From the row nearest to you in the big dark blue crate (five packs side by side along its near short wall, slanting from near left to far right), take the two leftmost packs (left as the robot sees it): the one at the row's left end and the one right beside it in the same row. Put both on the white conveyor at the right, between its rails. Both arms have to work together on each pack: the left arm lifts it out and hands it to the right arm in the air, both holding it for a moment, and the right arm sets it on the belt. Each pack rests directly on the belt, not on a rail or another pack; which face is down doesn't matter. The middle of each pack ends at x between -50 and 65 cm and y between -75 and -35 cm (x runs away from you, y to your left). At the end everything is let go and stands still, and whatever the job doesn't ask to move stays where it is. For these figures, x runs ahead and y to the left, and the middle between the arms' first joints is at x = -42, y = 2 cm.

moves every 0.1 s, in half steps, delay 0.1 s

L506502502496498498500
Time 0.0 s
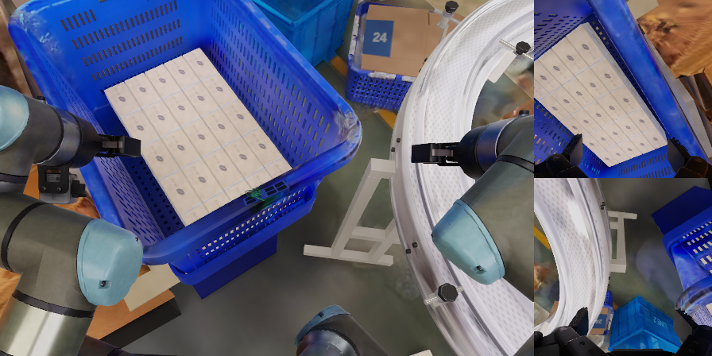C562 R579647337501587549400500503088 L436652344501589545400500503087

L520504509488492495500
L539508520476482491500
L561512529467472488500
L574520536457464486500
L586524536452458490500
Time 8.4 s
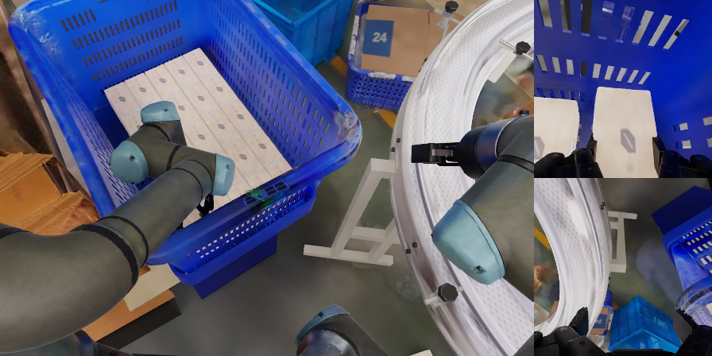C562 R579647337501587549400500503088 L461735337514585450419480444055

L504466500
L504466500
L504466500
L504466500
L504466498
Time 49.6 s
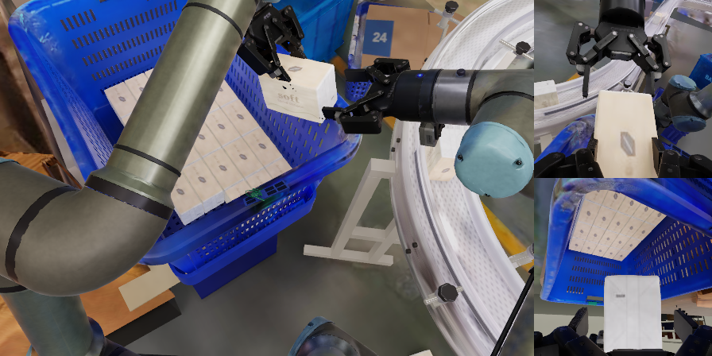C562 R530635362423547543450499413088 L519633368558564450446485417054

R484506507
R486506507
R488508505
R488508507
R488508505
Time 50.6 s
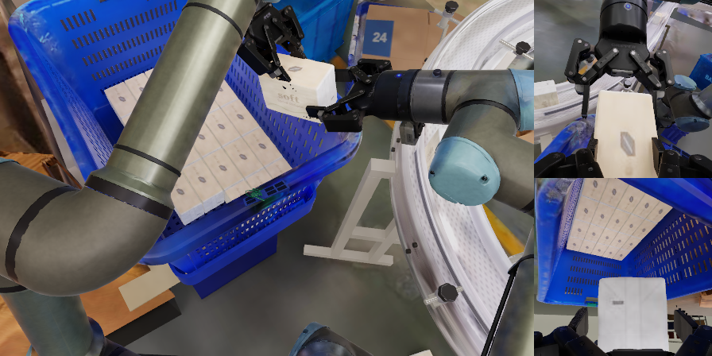C562 R525638365423547544450499413088 L519633368558564450446485417054

R494504504
R494504504
R494504504
R496504502
R498502502498500502482
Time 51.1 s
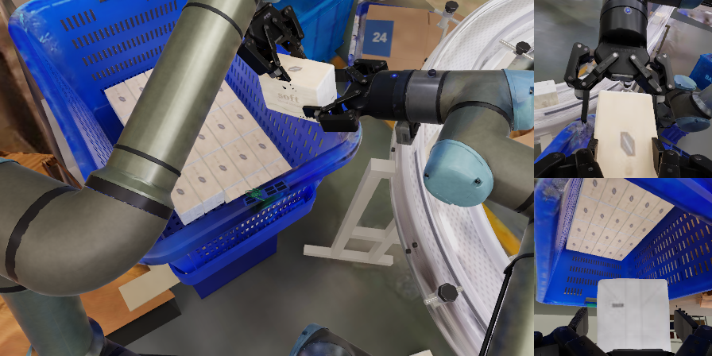C562 R524639365423547544450499413088 L519633368558564450446485417054

R498502502498500502482
R496502504498500502484
R494502504
R496502504
R496504502
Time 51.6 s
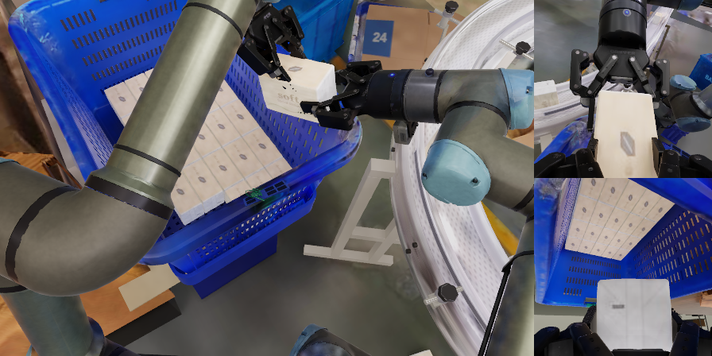C562 R523639366423547543450498413070 L519633368558564450446485417054

R498502502
R496504502500500500465
R496504502500500500465
R496504502500500500468
R496502502500500500481
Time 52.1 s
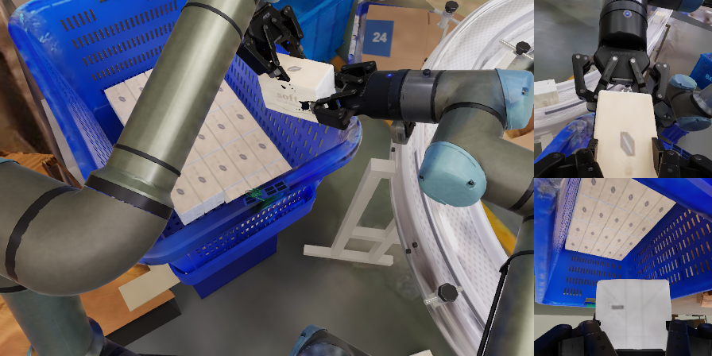C562 R522640366423547543450498413052 L518634368558565451446485417054

R498502502500500500483 L504498496
R498502502500500500483 L504498496
R498502500500500500483 L504498496
L504498496
L504498494
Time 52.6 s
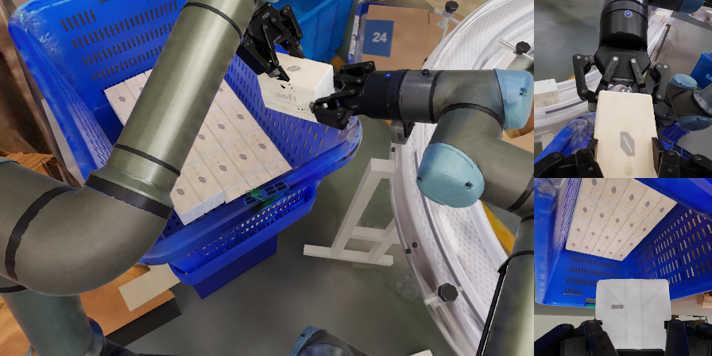C562 R522640366423547544450499414052 L518634368558565451446486417053

L504498496
L504498496
L504498496
L504498496
L504498496
L504498496
L504498496
L504498496
L504498496500500500534
L504496496500500500534
L504496496500500500534
L500496498500500500524
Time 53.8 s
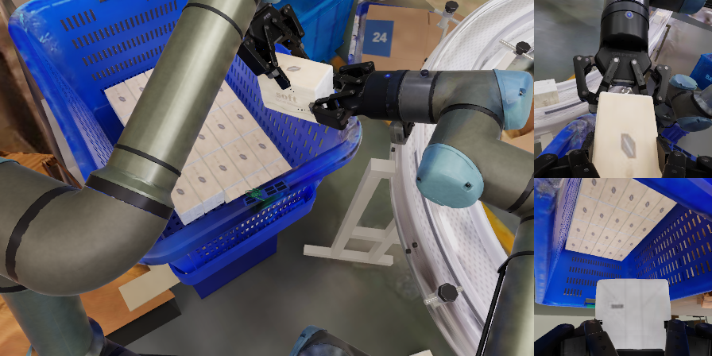C562 R522640366423547544450499413052 L519634368558565451446485417069

L500496498500500500512
L498494498
L496486502
L492476504
L490472507
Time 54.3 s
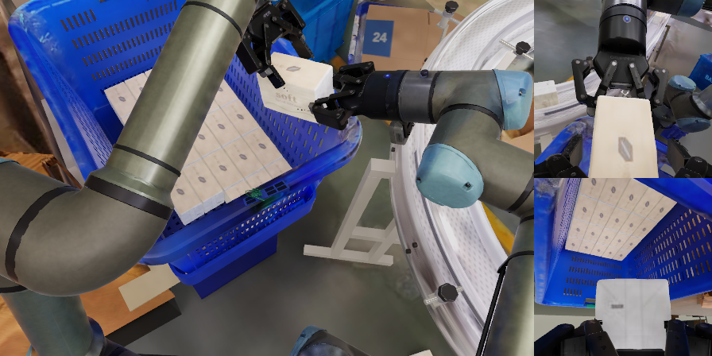C562 R522640366423547544450499413052 L518632368558565451446485417087

L490474507
L490480507
L490478507
L490478509
L492478510
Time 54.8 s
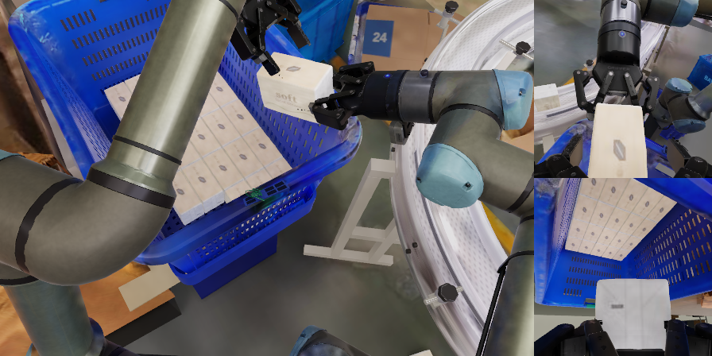C562 R522640366423547544450499413052 L516625369558565451446486417087

L494490506
L498500504
L498504502
L498504502
L500504502
L500504502
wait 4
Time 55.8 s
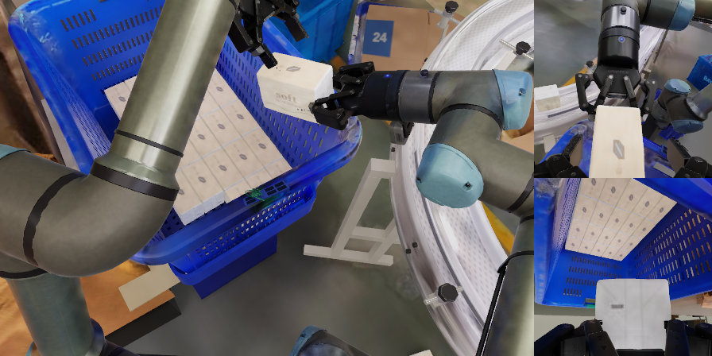C562 R522640366423547544450498413052 L515623370558565451446485417087

hold
R512500503496502498490
R546504506486510491490
R594504507473518483490
R634506499463526474490
R657502484457530470490
R664498468455534470490
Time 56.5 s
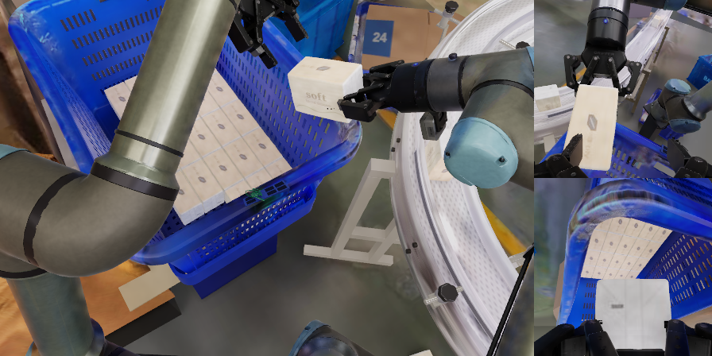C562 R543641366437566541437489423052 L515623370558565451446485417087

R654490456457532472490
R626488454463526478490
R582490464477516485490
R537494484490508494490
R510496497
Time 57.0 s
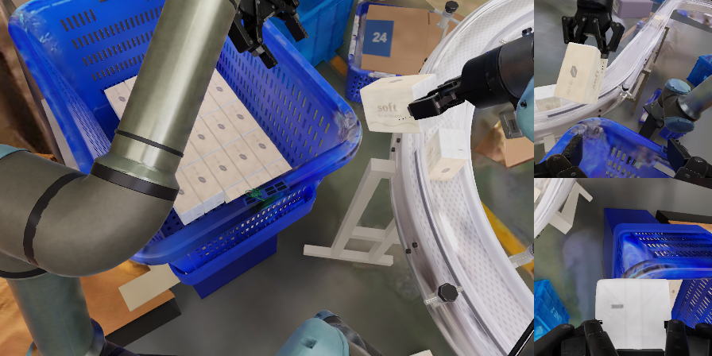C562 R567640358455584532423482439052 L515623370558565451446485417087

R502496500
R502496500
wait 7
R508510498496502500490
R528536497484508495490
R556574495470516491490
R583608490457524484490
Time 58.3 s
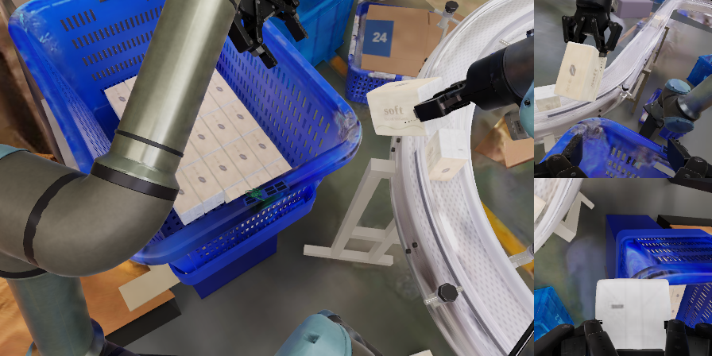C562 R572645357460587528419480444052 L515623370558565451446485417087

R603630483447528479490
R615640476443534473490
R622640472444536467490
R620630470448536463490
R612612472454532464490
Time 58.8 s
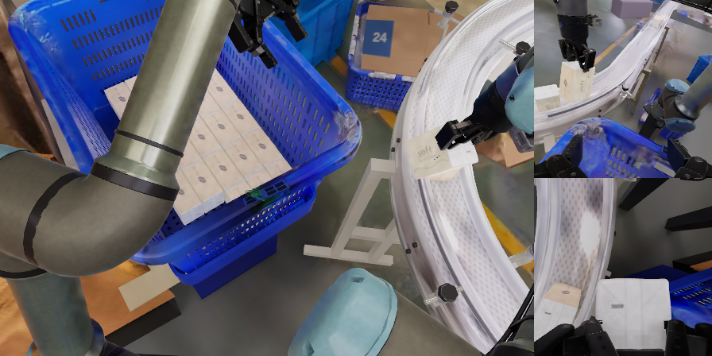C562 R596672353482598499405482473052 L515623370558565451446485417087

R595592473462528466490
R573570478471520473490
R545544486481512483490
R518522493492504494490
R504508498
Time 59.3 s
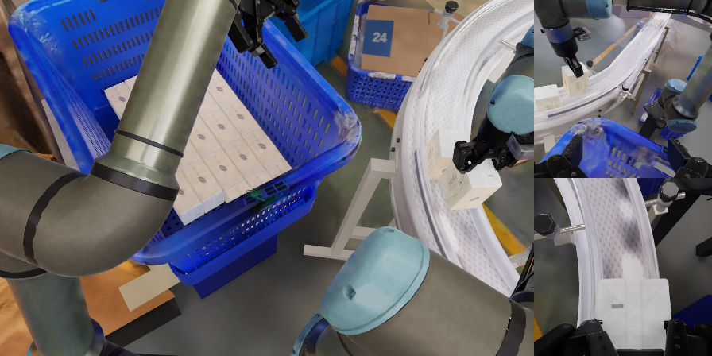C562 R614688348501597476400499493052 L515623370558565451446485417087

hold
hold
hold
R498514500
R498526500
R498536500
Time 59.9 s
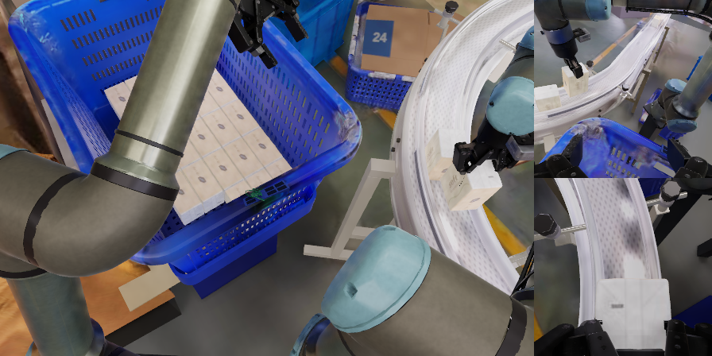C562 R614689348501597476400499493052 L515623370558565451446485417087

R498536500
R498534500
R500530500
R500526500
R498524500
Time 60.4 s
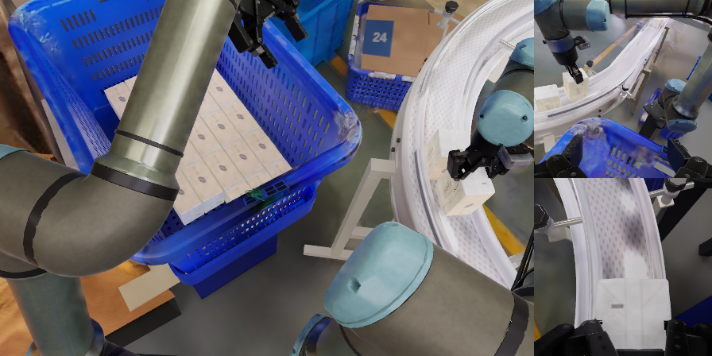C562 R614696348501597476400500493052 L515623370558565451446485417087

R498524500
R498522500
R498520500
R498518498
R498516500
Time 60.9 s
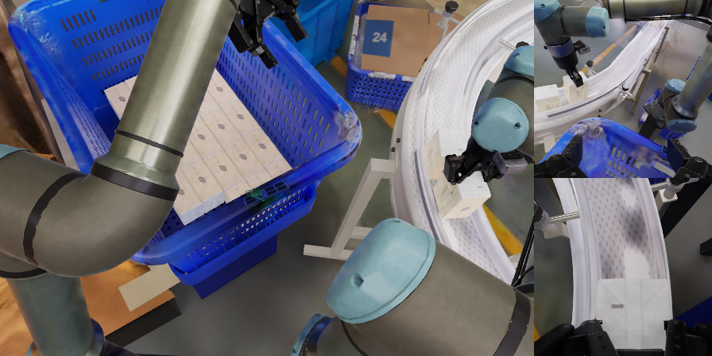C562 R614701348501597476400500493052 L515623370558565451446485417087

R500514500
R500512500
R498512498
R498512498
R498512500
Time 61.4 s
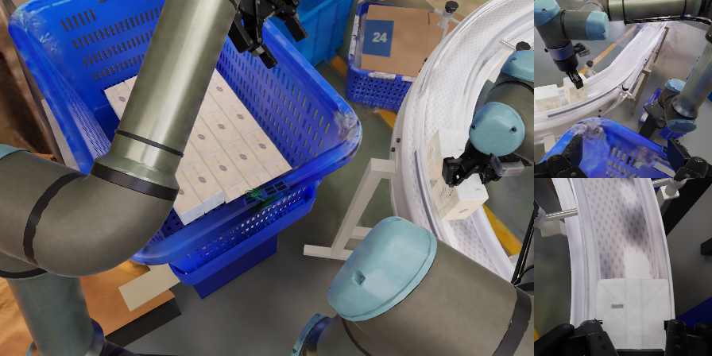C562 R614703348501597476400500493052 L515623370558565451446485417087

R500512500
R500510500
R498510500
R498508500
R498510500
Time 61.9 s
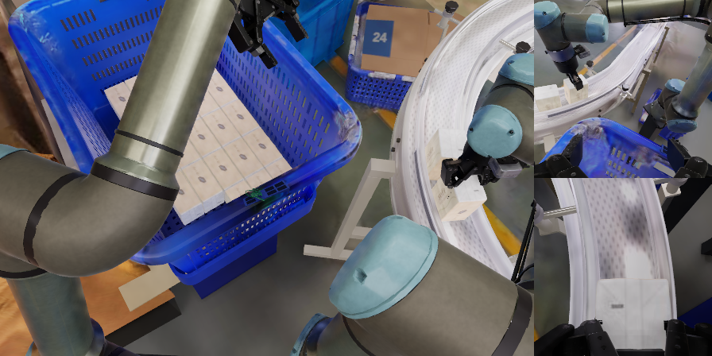C562 R614705348501597476400499493052 L515623370558565451446485417087

R498508500
R498510498
R498508498
R500508500
R500508500
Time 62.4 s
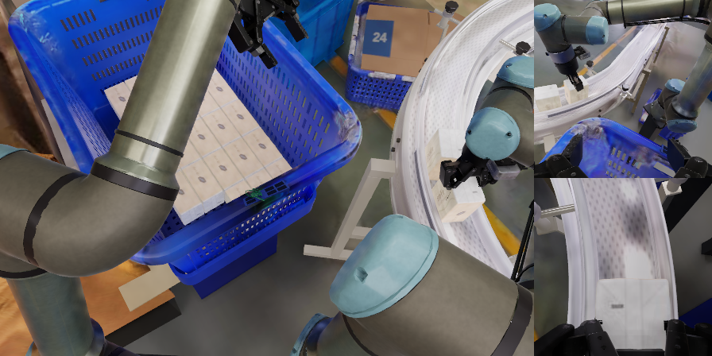C562 R614706348501597476400499493052 L515623370558565451446485417087

R500510500
R498508498
R498506500
hold
hold
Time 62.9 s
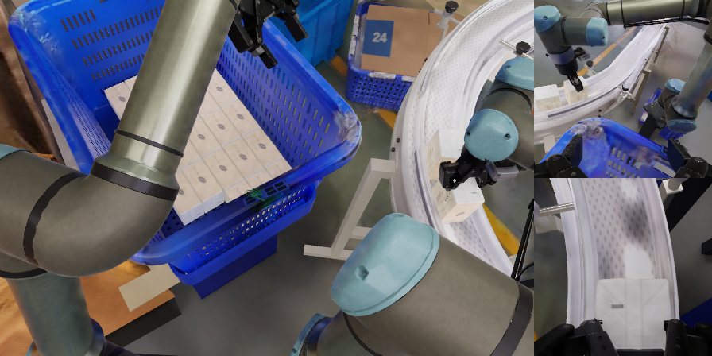C562 R614707348501597476400499493052 L515623370558565451446485417087

hold
R500502500498500500536
R500500500498500500536
R500500500500500500536
R500498500500500500524
R500498500500500500510
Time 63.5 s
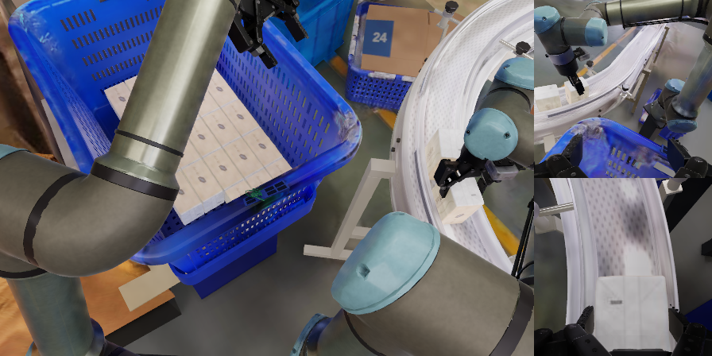C562 R614707348501597476400499493083 L515623370558565451446485417087

R500496498
R500484500
R500474500
R500474500
R500476500
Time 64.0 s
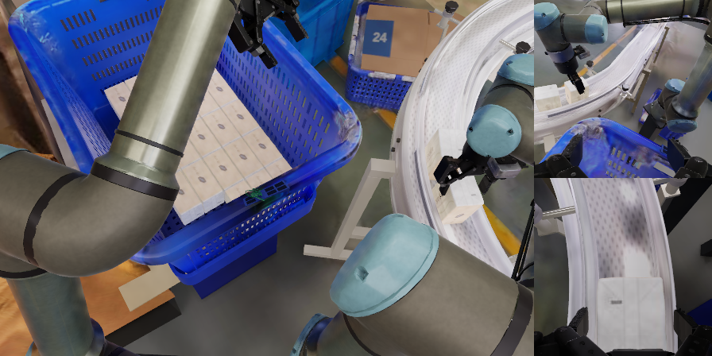C562 R614704348501597475400499493088 L515623370558565451446485417087

R500472500
R500464502
R500472500
R500474500
R500472500
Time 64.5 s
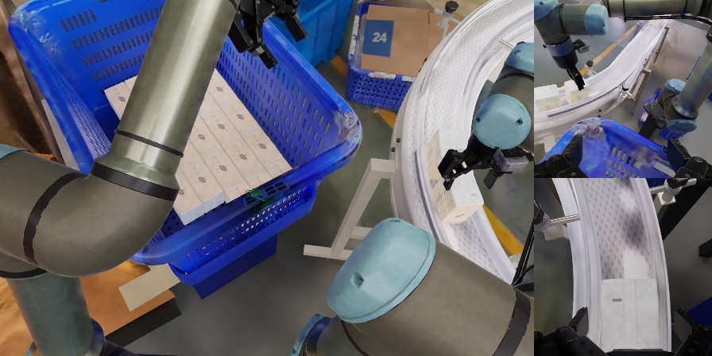C562 R614699348501597475400499493088 L515623370558565451446485417087

R500464500
R500472500
R500472500
R500472500
R500464500
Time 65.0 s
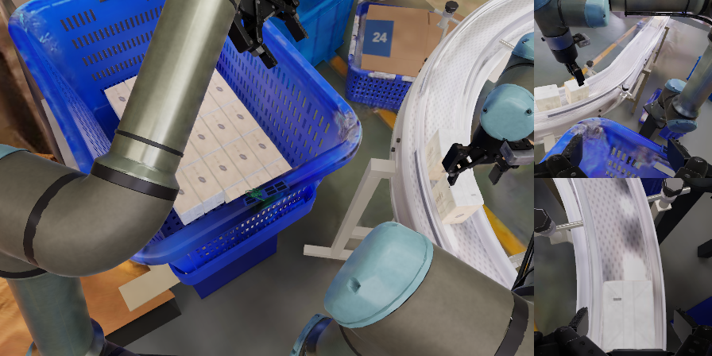C562 R614692348501597475400499493088 L515623370558565451446485417087

R500474500
R500486500
R500496500
hold
hold
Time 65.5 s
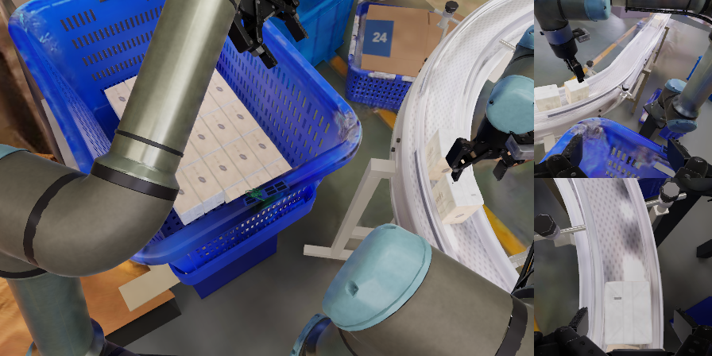C562 R614689348501597475400499493088 L515623370558565451446485417087

hold
hold
hold
hold
hold
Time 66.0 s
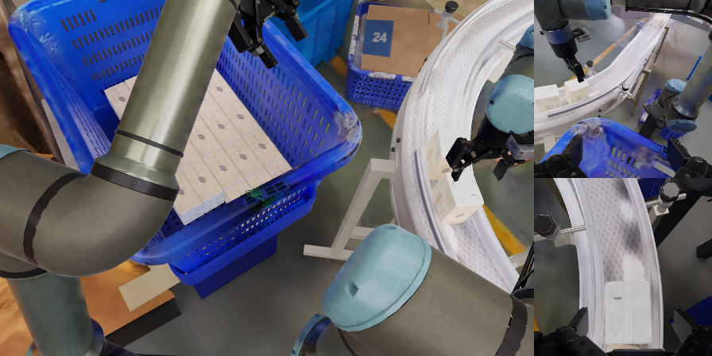C562 R614689348501597475400499493088 L515623370558565451446485417087

hold
hold
hold
hold
hold
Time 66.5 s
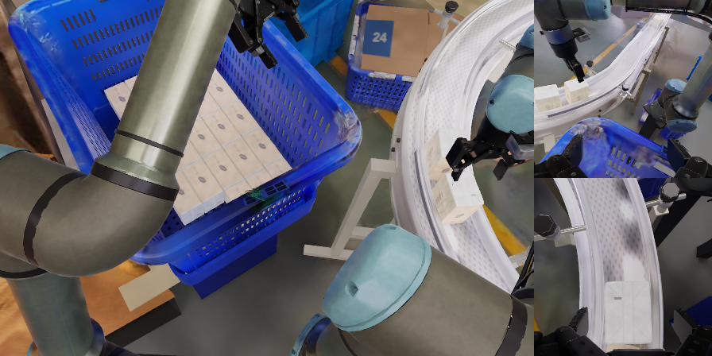C562 R614689348501597475400499493088 L515623370558565451446485417087

done
